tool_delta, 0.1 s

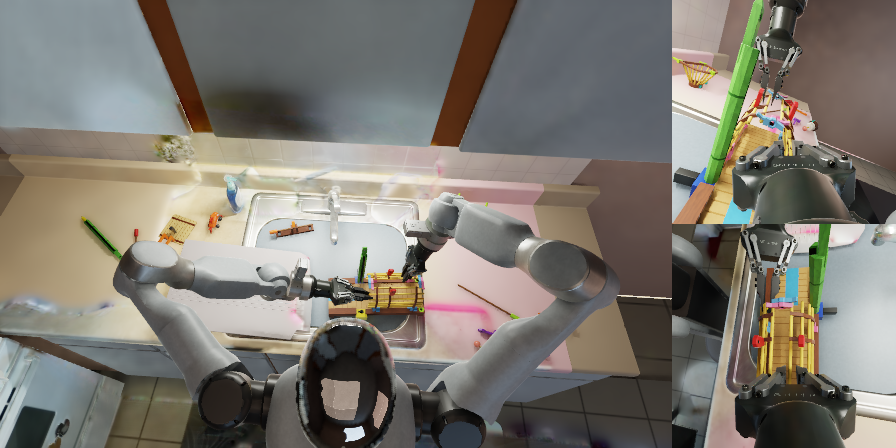R 213 1095 479, -26 95 -17, -5 16 99, 14. L 110 1114 430, 97 25 -5, 5 -37 -93, 13. Camera 1228, 1 85 52, 100 -1 0

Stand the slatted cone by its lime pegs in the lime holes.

R499500498499500500499 L500500499500500500501
